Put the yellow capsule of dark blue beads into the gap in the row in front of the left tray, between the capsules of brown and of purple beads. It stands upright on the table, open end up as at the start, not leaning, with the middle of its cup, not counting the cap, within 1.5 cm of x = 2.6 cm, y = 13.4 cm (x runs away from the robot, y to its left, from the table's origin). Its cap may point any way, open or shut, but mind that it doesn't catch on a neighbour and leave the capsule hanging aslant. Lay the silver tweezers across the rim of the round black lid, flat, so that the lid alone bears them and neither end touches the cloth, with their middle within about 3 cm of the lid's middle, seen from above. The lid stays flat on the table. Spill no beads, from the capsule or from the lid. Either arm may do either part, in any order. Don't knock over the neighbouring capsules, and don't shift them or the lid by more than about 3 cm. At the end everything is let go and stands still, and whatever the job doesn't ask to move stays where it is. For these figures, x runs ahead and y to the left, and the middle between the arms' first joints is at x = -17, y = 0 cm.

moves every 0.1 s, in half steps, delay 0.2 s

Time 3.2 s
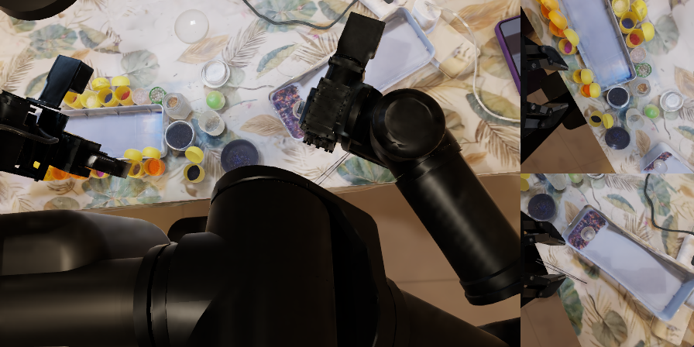C577 R496680291497600506591505459047e541619219 L406675280517598493590481460051e327624257

R502520468494532500500e509476472 L564510493493534522500
R502520468492528498500 L560510505499534522500
R497512480496516500500 L536506508501522514500e562458589
R497514488498514500500e512486499 L530508510501518512500e559466565
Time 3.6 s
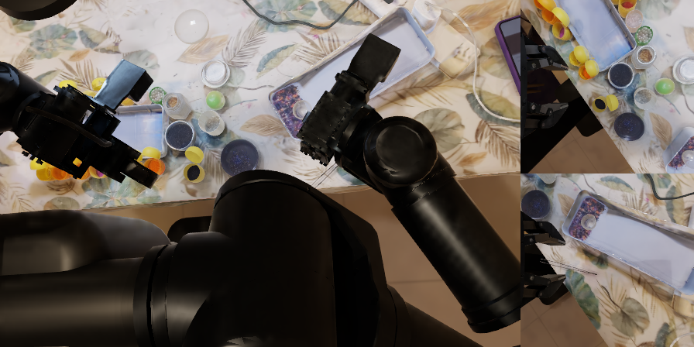C577 R497684286499600502579502439047e541616214 L420677277501599484581490443051e339618281

R499516490498518500500e518480505 L532512510501518514500
R501516484496514500500 L536510508501518512500
R499512486496510500500 L526508505500514508500e554470541
R498514492498508500500 L518512505500510506500e542464538
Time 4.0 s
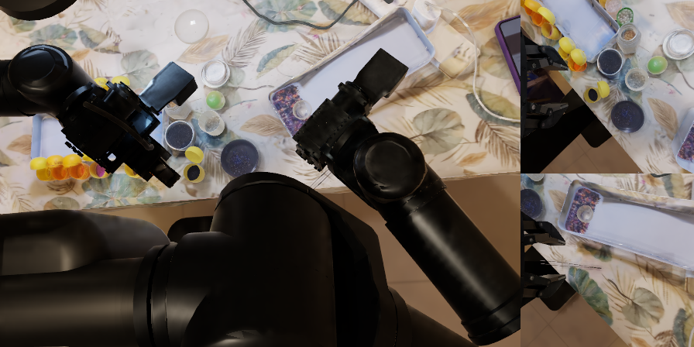C577 R497687284500600501572501431047e542614213 L426679278491598484574496433051e351613292

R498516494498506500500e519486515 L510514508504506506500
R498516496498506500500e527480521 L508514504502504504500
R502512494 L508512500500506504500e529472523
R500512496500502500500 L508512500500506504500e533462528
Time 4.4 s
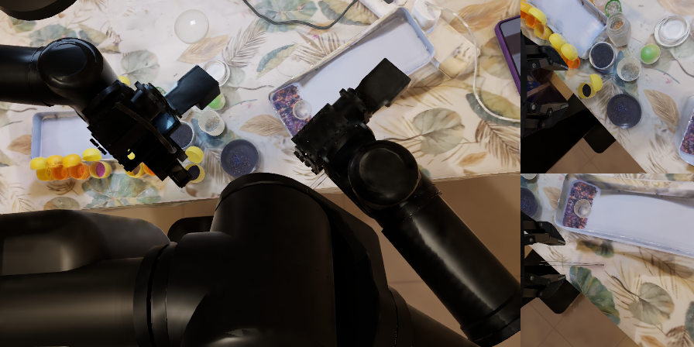C577 R497689283500600500569500428047e542614213 L429681279488598485572499430051e358609297

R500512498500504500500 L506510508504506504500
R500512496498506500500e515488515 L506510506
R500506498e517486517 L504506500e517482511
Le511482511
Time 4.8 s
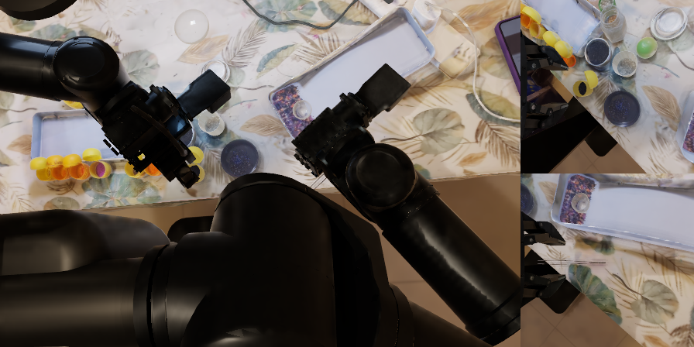C577 R497692282500600499566500425047e544612215 L431684279486598486570500428051e363605300

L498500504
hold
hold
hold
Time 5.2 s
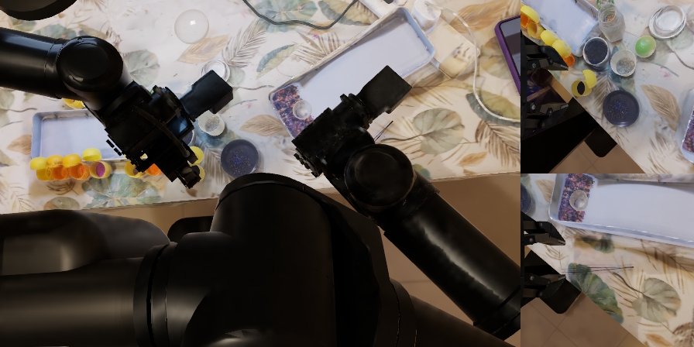C577 R497692282500600499567499426047e546611216 L431684279486598486569500428051e364603301

R521504511500496500488 L502512498500502502500
R545508520500494500488 L504524498
R563510527502494498482 L504532498498502500495
R559512523500496498488e533464530 L502530498498502500495e514500501
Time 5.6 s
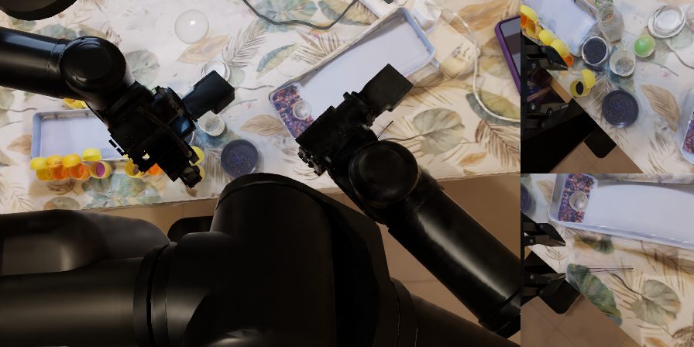C577 R500692284499600499568500427038e547609218 L431686279485598487569501427051e366604301

R545510514498496496493e527470527 L500522498e512496503
R532518510500496496494 L498518502
R520524507500498500495 L500518502
R516524503 L500516500
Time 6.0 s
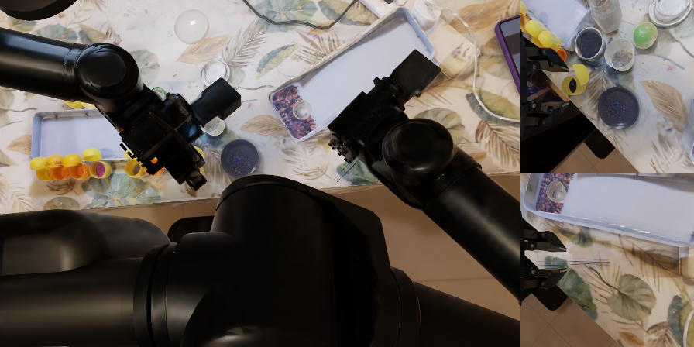C577 R509695288500600500571500429025e552605223 L431691279485598486568500427047e368605301

R512518505 L500512498
R508514502 L498510498
R506514502 L500510498
R502516500 L500510498
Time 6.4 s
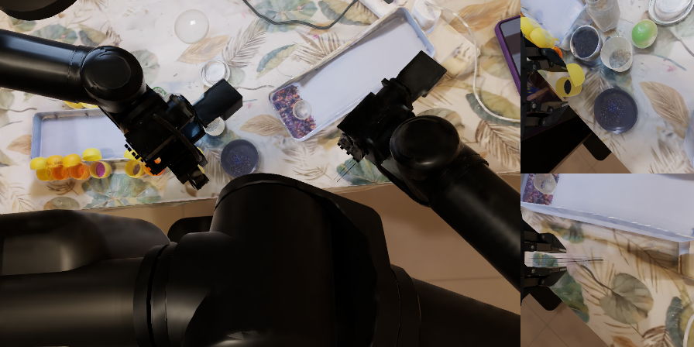C577 R511699288500600500571500429022e552606224 L432693279485598486568500427047e369606301

R500516500 L500508498
R500516500 L498508498
R500510500 L498506498
R500504500500498500478 L498504498500500500475
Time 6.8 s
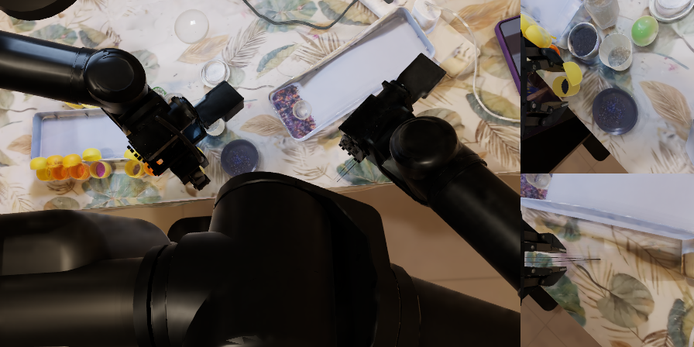C577 R511702288500600500571500429022e551606224 L432695279485598486568500427047e369606300

R500502500500498500478 L500502500500500500475
R502500500500500498488 L500500500500500500483
R502500500500500498495 L500500500500500500491
R500500500500500500495 L500500500500500500491
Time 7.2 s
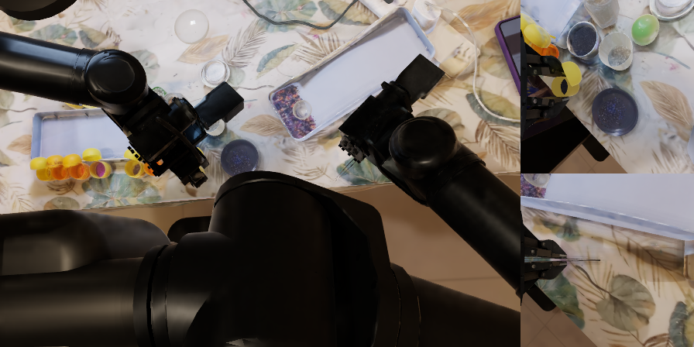C577 R511702289500600500571500430006e551607225 L432695279485598486568500427031e369606300

R500500500500500500495 L500500500500500500491
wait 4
R500492500 L500472500
R500484500 L500444500500498500490
R496474500 L500430504502484498490
R494470500 L498430506502472498490
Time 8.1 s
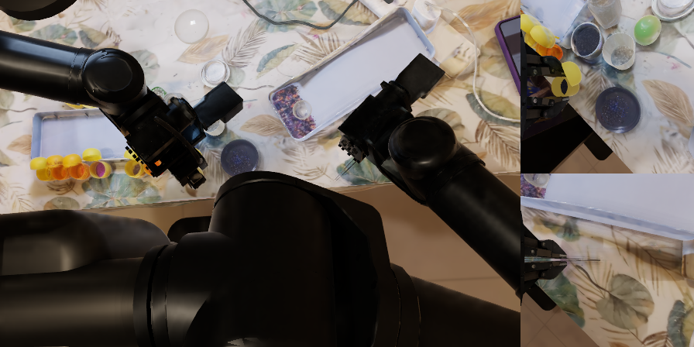C577 R511700289500600500571500430006e551606224 L431688278485598485570500429031e366604301

R488468499 L490456503500466500490
R484470499 L486482503500462500490e454478500
R478472499 L478494499500460500490e454480498
R476476499 L474494503502462500490
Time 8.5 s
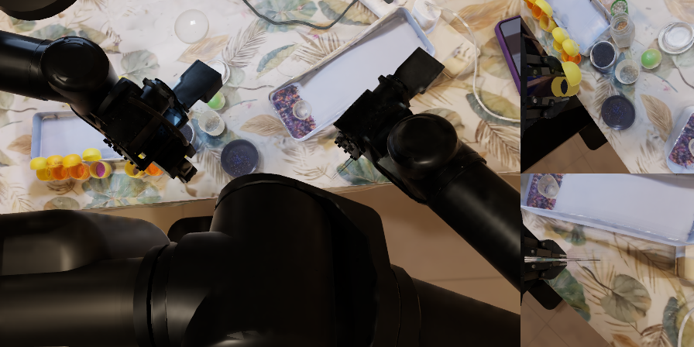C577 R509694288501600500571499430006e552605224 L430681279490598482586500449031e357601301

R470480498e505494510 L476496501500462500490
R468482498e507494516 L478498497500462500490
R468484498 L478498497500462500490e457492486
R466486500 L478498495498462500490e459488486
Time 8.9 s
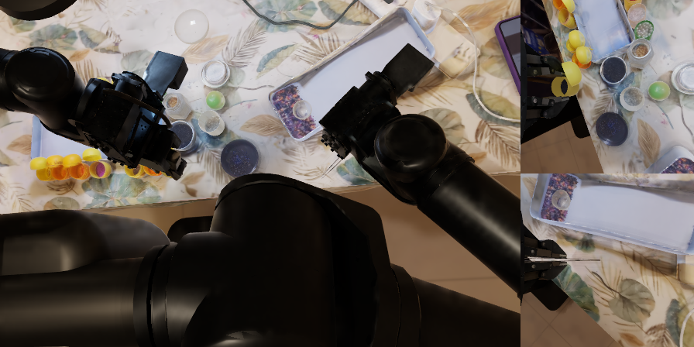C577 R503690288501600499571499429006e552605225 L425680279495598480597500476031e347600298

R464488500 L476498501500462500490
R462490500e501506520 L476498499500460500490
R462492500e503506524 L476500495500460500490
R464494502 L478498495498462500490
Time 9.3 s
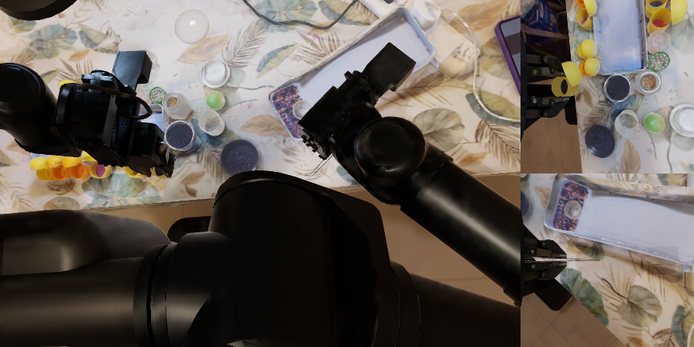C577 R497688288500600499571499429006e551608227 L421680279500598480600501505031e339600294

R464494502 L480498497498462500490
R462496502 L480498499500462498490
R462496500e493516522 L480500497500460498490
R460498500e495512526 L478500497498460500490e471504473
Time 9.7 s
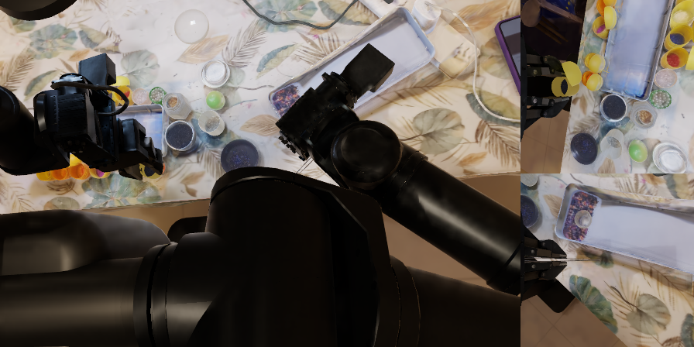C577 R490688287501600499571499429006e549611230 L416680279506598481594500533031e331602288

R464498502 L480498497498462500490e473506475
R462498502 L478498497500462500490
R462498500 L480500497500462498490
R462500500e487518521 L480500497498462500490
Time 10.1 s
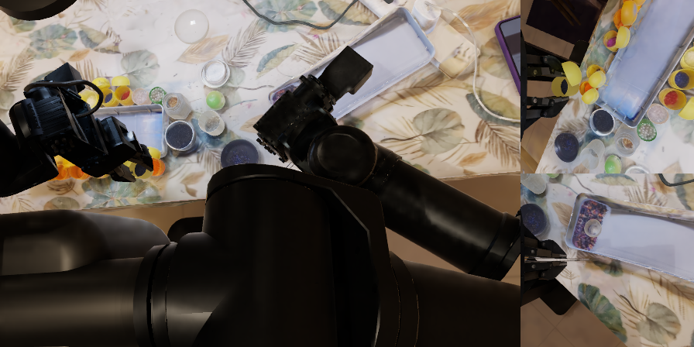C577 R483688287501600500571499430006e547616233 L412680279512598484581500558031e326604282

R462500500e491516526 L480498499498460500490
R464498502 L482498499500460498490
R462500502 L480498497500462500490
R462502500 L480500495498462500490
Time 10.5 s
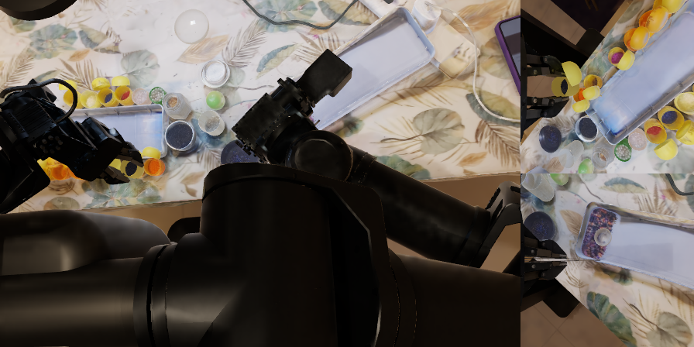C577 R477688287501600500571499430006e544620235 L408680280516598488564499577031e322607276

R464502500e496508544 L482500497498460498490e488528455
R466502502 L480500499498460498490e490532451
R466502504 L482500497498460498490
R466504504 L482500499498460500490
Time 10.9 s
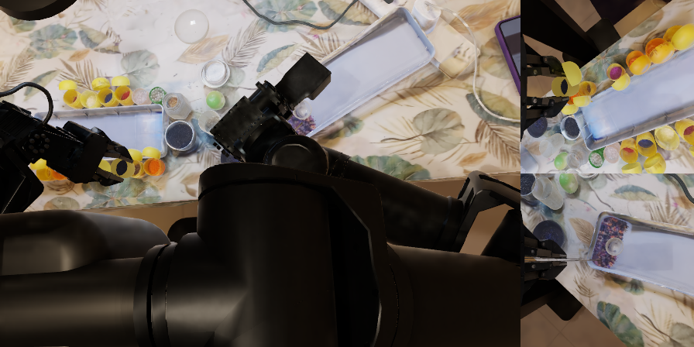C577 R469689286500600499570499429006e541623242 L403680281519598493536500593031e320612268

R468504504 L482500497498462500490
R468504504 L482500499500462498490
R466506504 L482502497498460498490e507538446
R468506506 L482504497498462500490e514550427
